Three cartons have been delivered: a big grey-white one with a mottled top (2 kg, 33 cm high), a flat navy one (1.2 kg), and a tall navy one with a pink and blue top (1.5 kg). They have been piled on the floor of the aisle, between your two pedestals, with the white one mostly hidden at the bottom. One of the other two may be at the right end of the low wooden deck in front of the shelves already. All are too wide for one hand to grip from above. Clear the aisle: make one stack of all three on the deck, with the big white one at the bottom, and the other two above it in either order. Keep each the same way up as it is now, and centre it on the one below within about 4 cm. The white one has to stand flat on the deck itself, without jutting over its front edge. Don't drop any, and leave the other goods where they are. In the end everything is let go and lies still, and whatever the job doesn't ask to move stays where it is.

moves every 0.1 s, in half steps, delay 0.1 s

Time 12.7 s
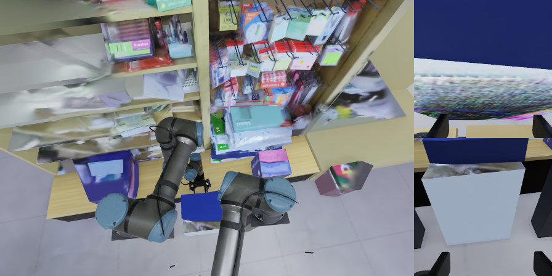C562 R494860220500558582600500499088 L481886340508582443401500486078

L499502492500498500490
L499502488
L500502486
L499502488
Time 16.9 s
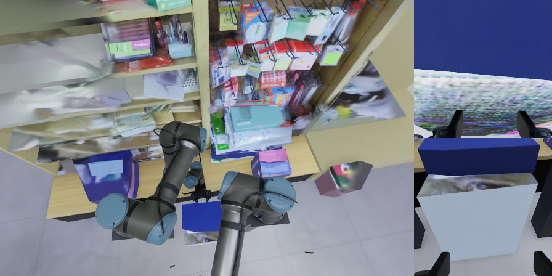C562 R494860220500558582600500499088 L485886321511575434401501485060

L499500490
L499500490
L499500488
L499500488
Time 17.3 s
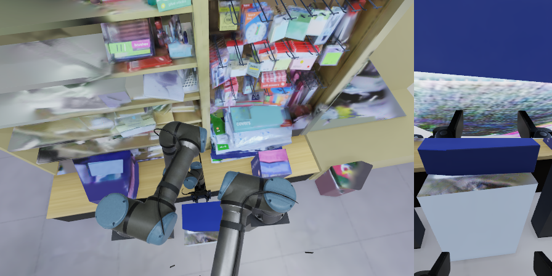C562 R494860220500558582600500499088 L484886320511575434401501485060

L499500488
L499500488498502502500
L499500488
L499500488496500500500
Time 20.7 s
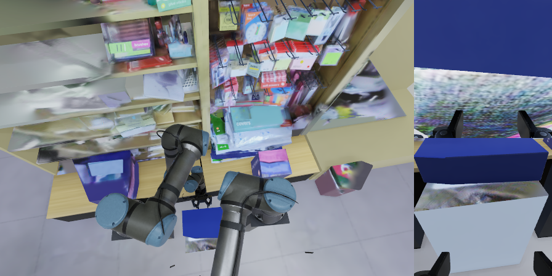C562 R494860220500558582600500499088 L486887311511570429401500485060

L499500494496500500500
L498500496
L499500494
L500500496
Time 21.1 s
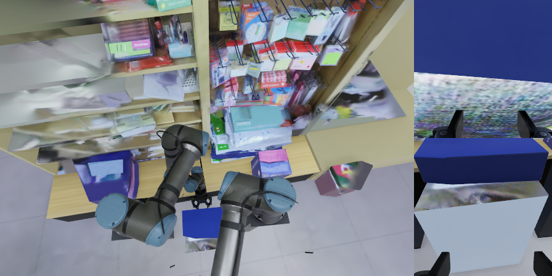C562 R494860220500558582600500499088 L486886309511569428401500485060

L501500494
L501500494498500500500
L501500492
L501500494
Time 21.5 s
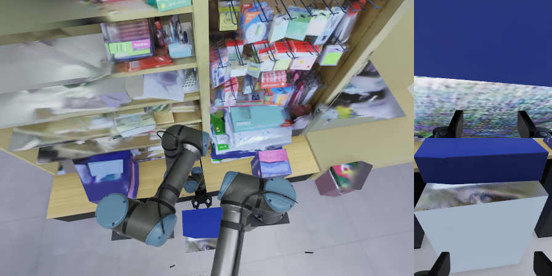C562 R494860220500558582600500499088 L486886309511568428401500485060

L501500492498500500500
L501500490
L500500486496500500500
L500500484
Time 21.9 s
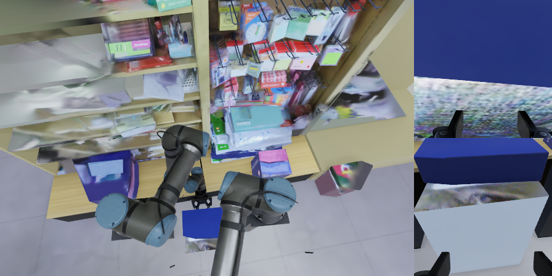C562 R494860220500558582600500499088 L486886308511568427401500485060

L500500478494500499500
L503500476
L501500470492500501500
L500500500500500500500
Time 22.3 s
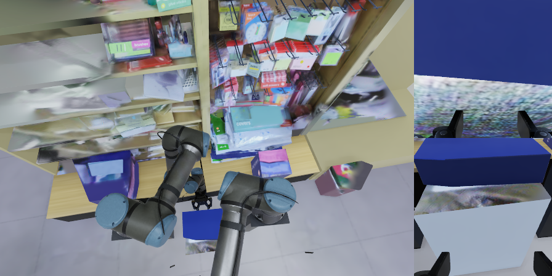C562 R494860220500558582600500499088 L486886306512567426401500485060

L500500500
L493500523
L498498520
L500500514
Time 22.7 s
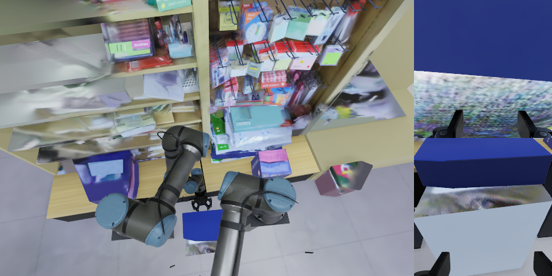C562 R494860220500558582600500499088 L486886306512566426401500485060

L501498506
L502500504
L502500504
L502500504
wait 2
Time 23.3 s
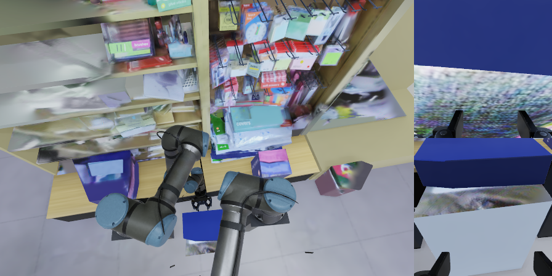C562 R494860220500558582600500499088 L486886307512567426401500485060

hold
L500500498
L500500496
L501500494500502502500
L501500492
L501500492
L500502496
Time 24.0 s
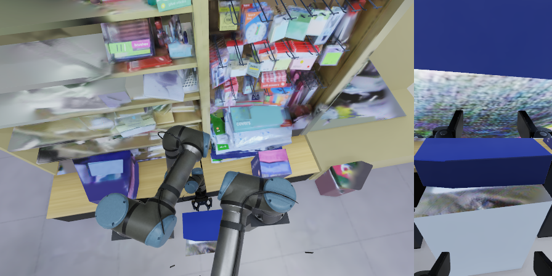C562 R494860220500558582600500499088 L486886306511567426401499485060

L501500494
L501500492498500500500
L499500490
L499502488496500500500
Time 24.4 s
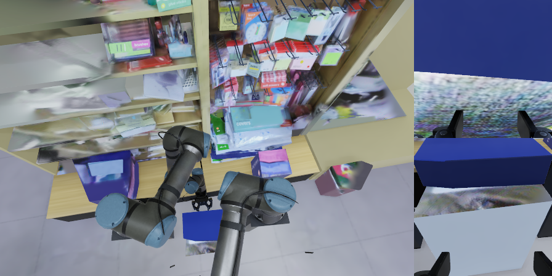C562 R494860220500558582600500499088 L487886306511566426401500485060

L500502486
L502502482496500500500
L502502480
L501502474494500499500
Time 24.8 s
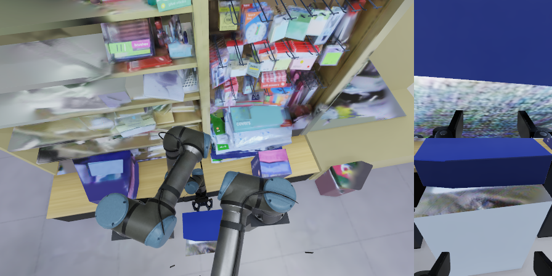C562 R494860220500558582600500499088 L487886304511565425401500485060

L500500468492500499500
L500500466492500499500
L500500466494500499500
L500502468494500501500
